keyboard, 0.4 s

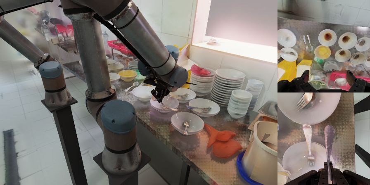R 117 490 833, -8 96 27, -89 5 -45, 6. L -260 128 1216, 34 88 33, -71 1 70, 88. Camera 598, 0 47 88, 100 0 0

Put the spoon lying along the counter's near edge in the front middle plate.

R> d10 f15 w9 k7 e17 l3 x6
